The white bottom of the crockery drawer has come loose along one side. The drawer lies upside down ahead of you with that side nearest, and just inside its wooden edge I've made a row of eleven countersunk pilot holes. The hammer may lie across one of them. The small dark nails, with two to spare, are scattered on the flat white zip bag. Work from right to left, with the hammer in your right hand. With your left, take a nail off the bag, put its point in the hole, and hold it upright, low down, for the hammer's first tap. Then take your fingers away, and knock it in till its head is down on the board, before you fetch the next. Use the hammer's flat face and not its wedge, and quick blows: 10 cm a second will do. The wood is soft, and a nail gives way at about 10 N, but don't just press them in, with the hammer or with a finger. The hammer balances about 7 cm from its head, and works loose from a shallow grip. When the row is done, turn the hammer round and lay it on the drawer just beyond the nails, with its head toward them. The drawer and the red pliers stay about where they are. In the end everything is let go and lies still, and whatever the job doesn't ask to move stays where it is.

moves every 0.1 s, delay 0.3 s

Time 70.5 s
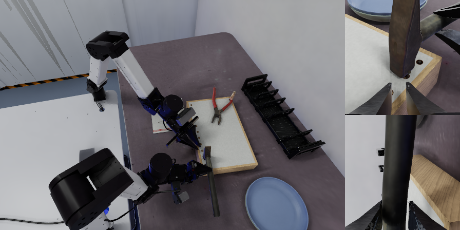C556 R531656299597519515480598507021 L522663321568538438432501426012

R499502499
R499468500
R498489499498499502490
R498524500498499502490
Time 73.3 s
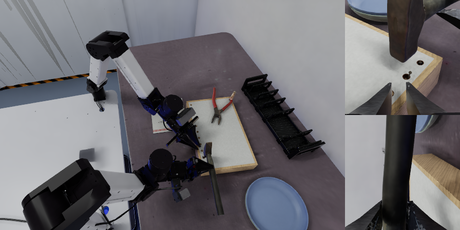C556 R531652300597520515479598505021 L522663321568538438432501426012

hold
R499515499
R498530499
R497537499
R499496501
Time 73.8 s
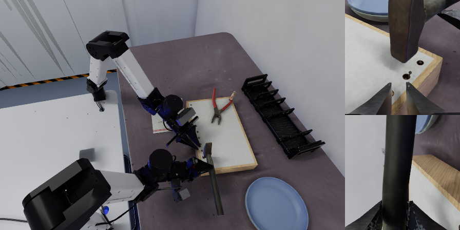C556 R531654299597519515480598505021 L522663321568538438432501426012

R498466502498498503490
R498487502498498503490
R499523503498498502490
R497547501497498504490
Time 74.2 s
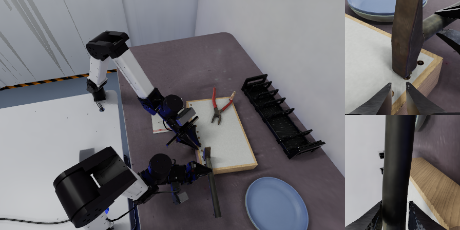C556 R531654298597518514481598506021 L522663321568538438432501426012

R499501501
R499468502
R499489502
R500523503
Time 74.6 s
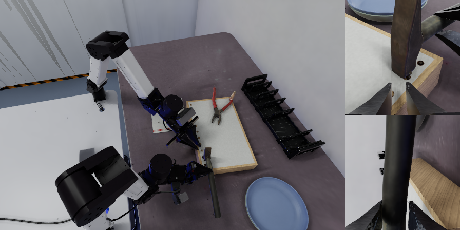C556 R531659299597518514481598506021 L522663321568538438432501426012

R497545501497499503490
R499500501
R498468502498498502490
R498489502498498502490
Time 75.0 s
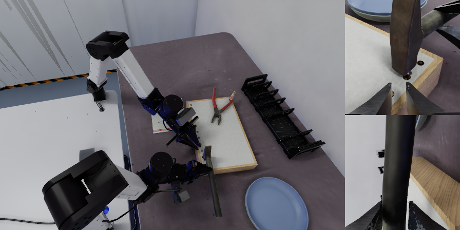C556 R531659299597517514481598507021 L522663321568538438432501426012

R499523502
R497542501498499504490
R499522501
R498491502
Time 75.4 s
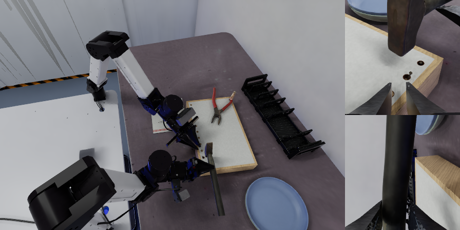C556 R531655299597518514481598506021 L522663321568538438432501426012

R498468501496498504490
R499474502497498502490
R499494503
R498509502497498504490
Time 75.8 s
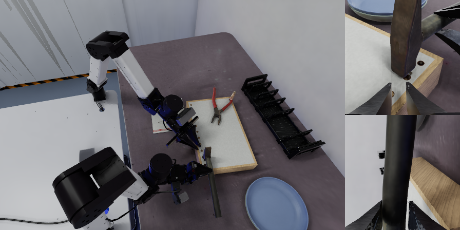C556 R531654299597518514480598506021 L522663321568538438432501426012

R499505502
R499501502
hold
hold
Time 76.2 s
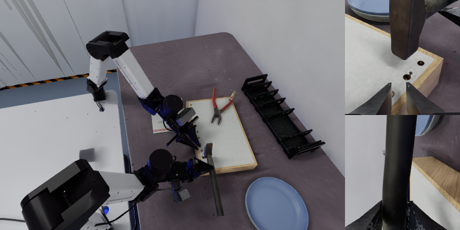C556 R531652299597520514479598504021 L522663321568538438432501426012

hold
hold
hold
hold
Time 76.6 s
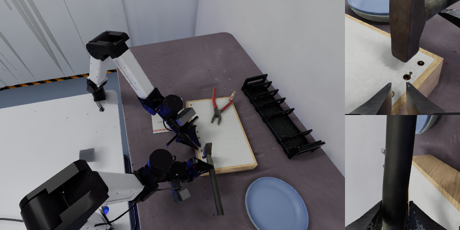C556 R531652299597520515479598504021 L522663321568538438432501426012

R500514500
R499530500
R497538499
R498497499
R498466500
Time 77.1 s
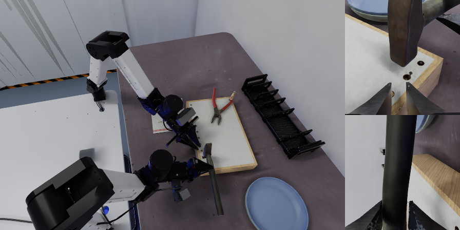C556 R531656300597521515478598504021 L522663321568538438432501426012

R498487499
R499523501
R497547499496500503490
R498502499
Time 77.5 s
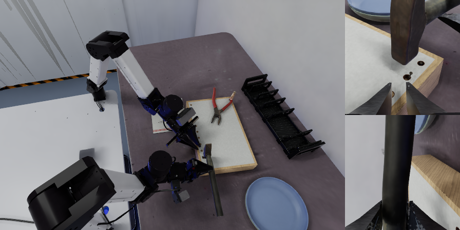C556 R531652299597518515481598507021 L522663321568538438432501426012

R498467500
R498488500
R499524500
R497547499497499503490
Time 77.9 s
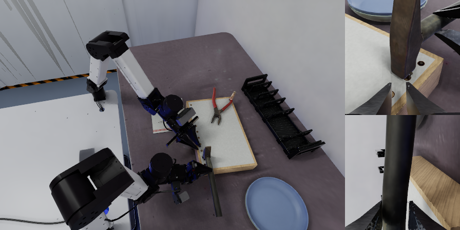C556 R531656299597519515480598506021 L522663321568538438432501426012

R498501499
R498468500
R498489499497500501490
R499524500497500502490
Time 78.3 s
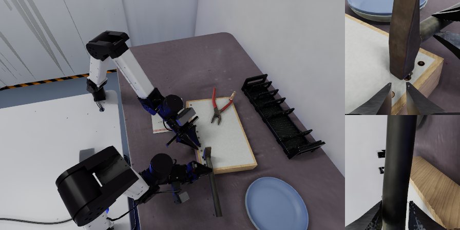C556 R531659299597518515480598507021 L522663321568538438432501426012

R497546499496500503490
R499501499
R498469500
R498489500497499502490
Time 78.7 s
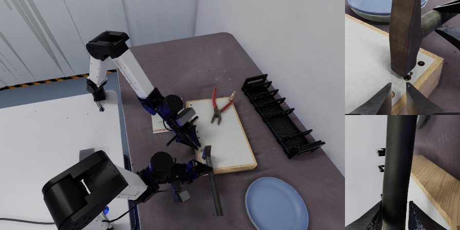C556 R532660299597518514481598507021 L522663321568538438432501426012

R499523500
R497543499497499503490
R498524499
R497491500
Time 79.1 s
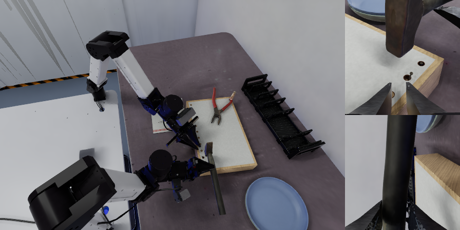C556 R531658300597520515479598505021 L522663321568538438432501426012

R497468499495499503490
R498474499496500502490
R499494500497500502490
R498510499496500503490
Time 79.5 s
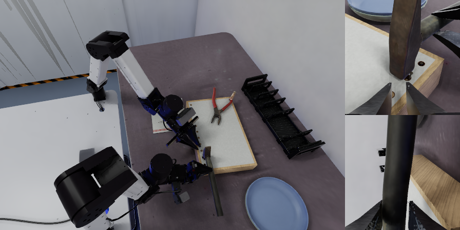C556 R531654299597518516481598507021 L522663321568538438432501426012

R499505499
R499502499
hold
hold
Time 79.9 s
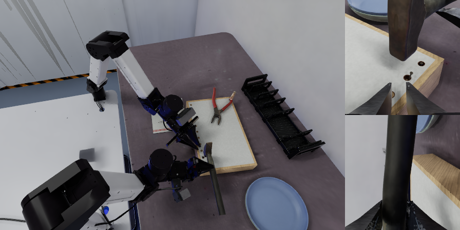C556 R531652300597520515479598505021 L522663321568538438432501426012

hold
hold
R499515500
R498530500
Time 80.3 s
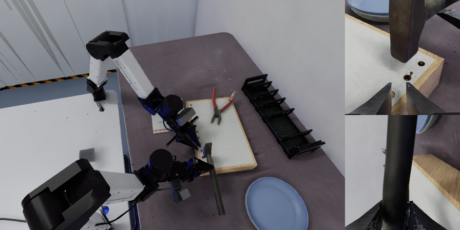C556 R531652299597520515479598504021 L522663321568538438432501426012

R497537499
R498495500
R498465501498498503490
R499486501498499503490
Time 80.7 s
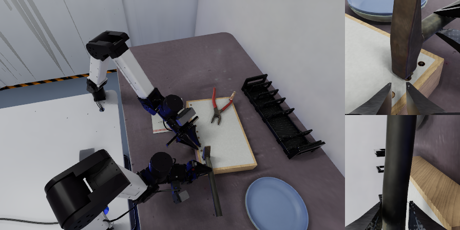C556 R531659299597519514480598505021 L522663321568538438432501426012

R499523502498499502490
R497547500497499504490
R499501500
R499467501
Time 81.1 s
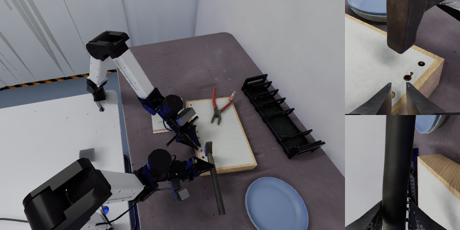C556 R531653299597518514481598506021 L522663321568538438432501426012

R499488501
R500523502
R498545500497499503490
R500501500
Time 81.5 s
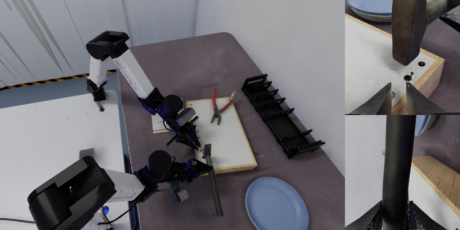C556 R531651299598516515483598508021 L522663321568538438432501426012

R499468501
R499488500
R500522501
R498545500498499504490
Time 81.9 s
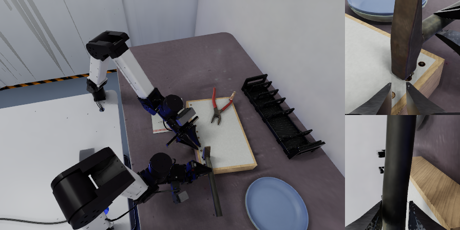C556 R531656299597518514481598506021 L522663321568538438432501426012

R500501500
R499468501
R499489500
R500523500
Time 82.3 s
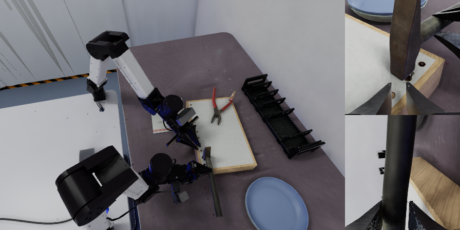C556 R531659299597519514480598506021 L522663321568538438432501426012

R498545499497499503490
R500500500
R499469501
R499489500498499502490
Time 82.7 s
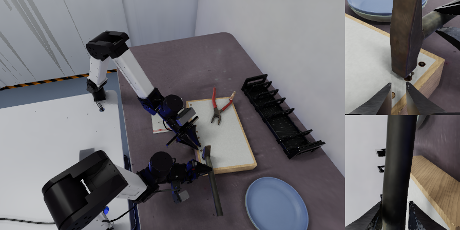C556 R531660299597518514481598507021 L522663321568538438432501426012

R500523501
R498542500497499503490
R499523500
R498491500
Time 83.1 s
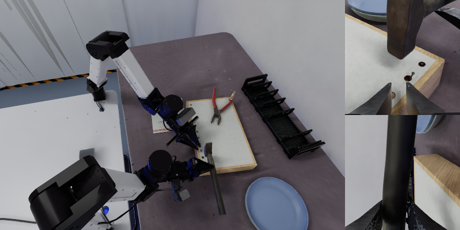C556 R531655299597518515481598506021 L522663321568538438432501426012

R498468500496498504490
R499474500498499503490
R500494501498500502490
R499509500497499504490
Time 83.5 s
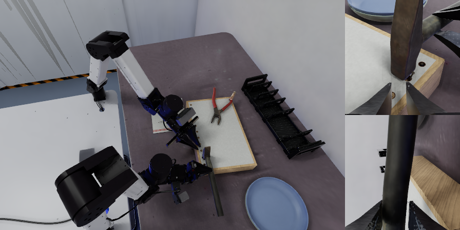C556 R531657299597518515481598506021 L522663321568538438432501426012

R499504500
hold
hold
hold
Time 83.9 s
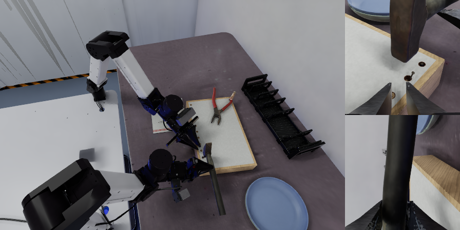C556 R531652299597520515479598504021 L522663321568538438432501426012

hold
hold
hold
R497497500501501500490
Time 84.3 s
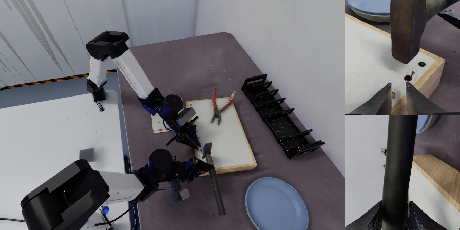C556 R531652299597520515479598504021 L522663321568538438432501426012

R493494499501502500490
R494511499
R497530498
R498539498
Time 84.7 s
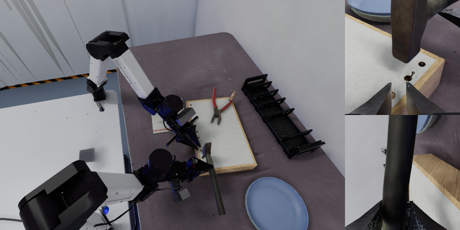C556 R530651300597520515479598505021 L522663321568538438432501426012

R499497499
R497472498496500502490
R498492499496500502490
R499523501497500501490
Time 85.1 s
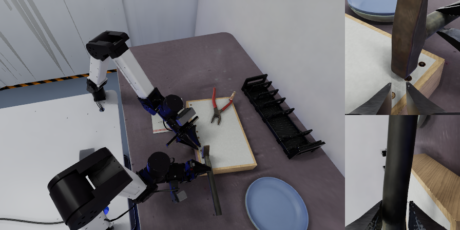C556 R530657300597517514481598509021 L522663321568538438432501426012

R497544499497499503490
R499500499
R498471499496499502490
R498491499496500502490
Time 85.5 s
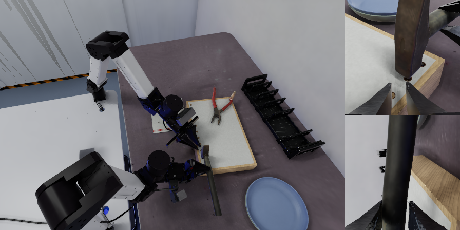C556 R530658300598517514482598509021 L522663321568538438432501426012

R500523500
R498544499497500502490
R499501499
R498470499497499502490
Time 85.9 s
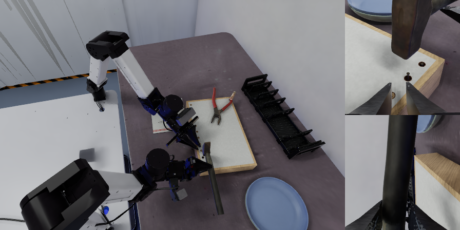C556 R530654299597519514480598507021 L522663321568538438432501426012

R498490498497500502490
R499523500497500502490
R498545499496500503490
R499501499
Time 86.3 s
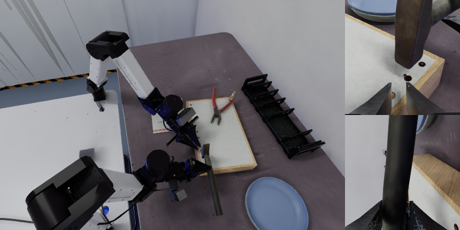C556 R530652299597517514481598508021 L522663321568538438432501426012

R499469499
R499490498497500501490
R499523500
R497544498497500503490
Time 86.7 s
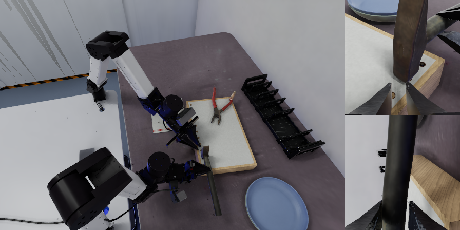C556 R530656299597519514480598507021 L522663321568538438432501426012

R499500499
R499469499497499501490
R499489499497499501490
R500523500
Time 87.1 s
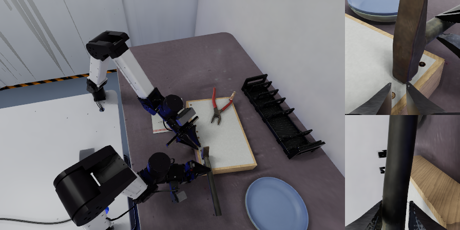C556 R530659300597519514480598507021 L522663321568538438432501426012

R498545499497500503490
R499501499
R498469500497499502490
R498489500497499502490
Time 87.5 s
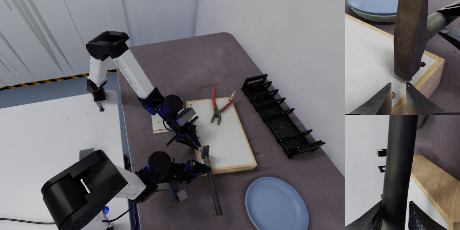C556 R530659299597519514480598507021 L522663321568538438432501426012

R499523501
R497543499496499503490
R498523499
R498490500
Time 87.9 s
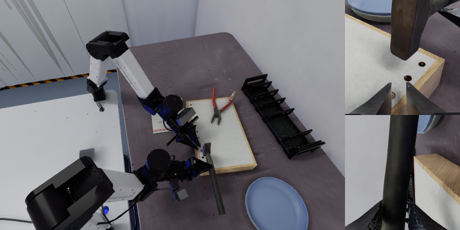C556 R530658299597520514479598506021 L522663321568538438432501426012

R498468499496499503490
R499474499497500502490
R499494500497500502490
R498509499496500503490
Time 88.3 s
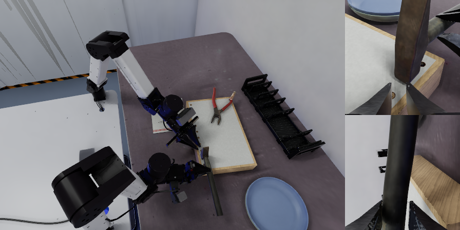C556 R530657299597518514480598507021 L522663321568538438432501426012

R499504500
hold
hold
hold
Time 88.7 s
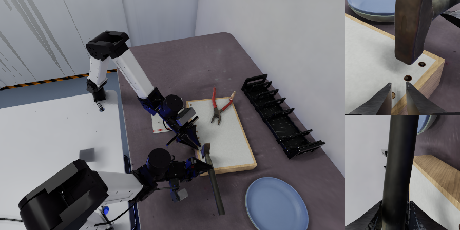C556 R530652299597520514479598505021 L522663321568538438432501426012

hold
hold
R504501503
R509503505
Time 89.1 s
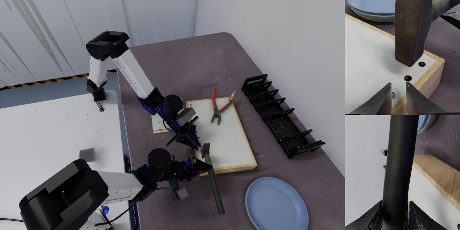C556 R530652299597520514479598505021 L522663321568538438432501426012

R504515503
R497526500
R491534498
R500497500
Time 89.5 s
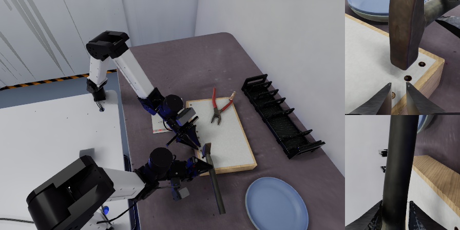C556 R531655300597520513479598504021 L522663321568538438432501426012

R506470503498499502490
R503490501497499503490
R495522500
R490542497497499504490
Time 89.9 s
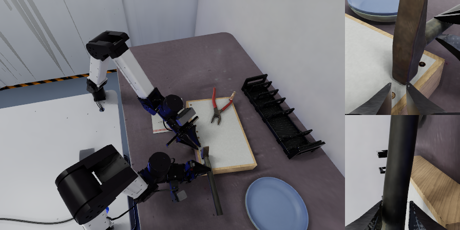C556 R531657300597518513481598506021 L522663321568538438432501426012

R493523498
R501492501
R507470504496498504490
R507475504498498502490
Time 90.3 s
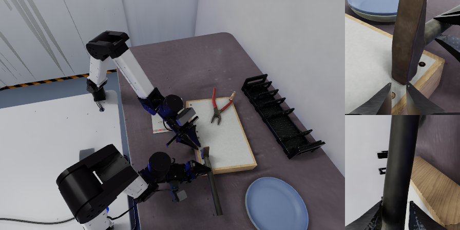C556 R530660300598516513483598509021 L522663321568538438432501426012

R503494502
R499509500497499504490
R500505500
hold
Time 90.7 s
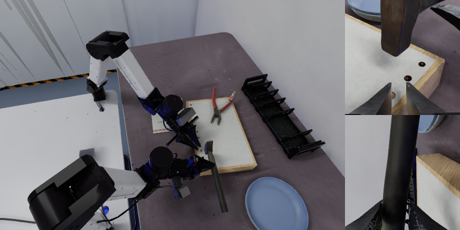C556 R532651301598517514482598507021 L522663321568538438432501426012

hold
hold
hold
hold
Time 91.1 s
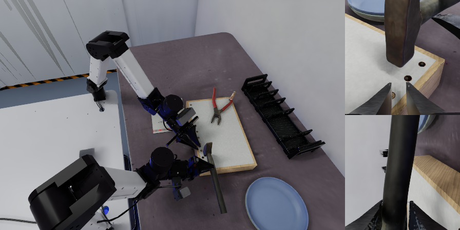C556 R532654300597520513479598504021 L522663321568538438432501426012

hold
hold
R498496504 L492499509501497506500
R497492507 L483498518503495511500
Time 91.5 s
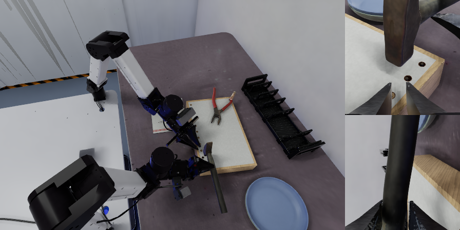C556 R532653300597521514479598504021 L522663321568538438432501426012

R497491509 L481500521504492516500
R497492508 L483506520506491519500
R496492508 L482509520506490521500
R496491508 L482506519506490521500
R498495504 L481505519506490520500
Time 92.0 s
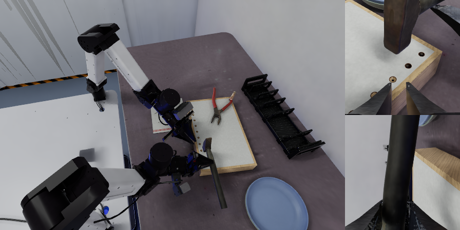C556 R531650304597520515479598505021 L517660326566549443437495422012

L480505520506490520500
R500502498 L480506520506490520500
L480505521506490520500
L480505522506490520500
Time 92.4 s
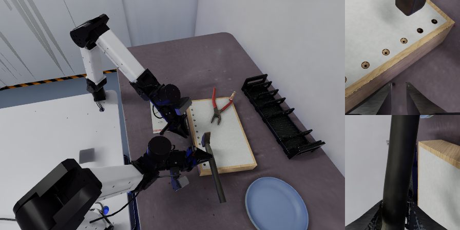C556 R530647306597520515479598505021 L511661333558568455450486415012

L480505522506490520500
L480506521506490520500
L480506521507490520500
L480507521507490520500
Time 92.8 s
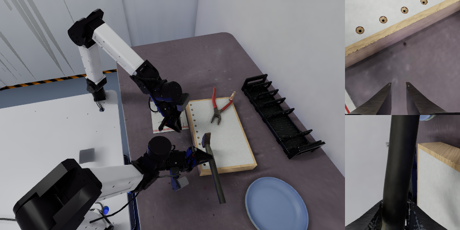C556 R530648306597520514479598505021 L504662340544584466464482408012

L480507521507490520500
L480508520507490520500
L480508519506490520500
L481507517506490520500
